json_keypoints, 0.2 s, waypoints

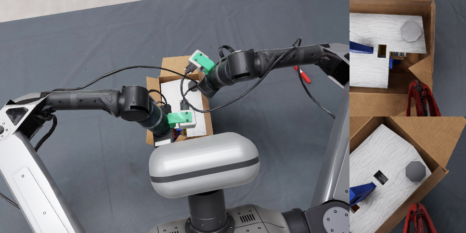R 448 -118 252, 33 24 -91, 61 -79 1, 0. L 321 7 256, -7 -38 -92, -99 13 3, 0. Camera -26 80 1287, 36 -8 -93, -22 -98 0
{"right": {"points": [409.1, -146.5, 361.6, 442.2, -109.7, 251.9, 454.5, -125.5, 252.1]}, "left": {"points": [329.6, 53.4, 366.9, 310.7, 8.5, 256.8, 330.6, 6.0, 256.2]}}

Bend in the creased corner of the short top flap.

{"right": {"points": [409.1, -146.7, 361.9, 442.1, -109.8, 252.1, 454.4, -125.6, 252.3]}, "left": {"points": [331.4, 53.5, 377.7, 315.5, 8.5, 267.2, 335.3, 6.2, 267.1]}}
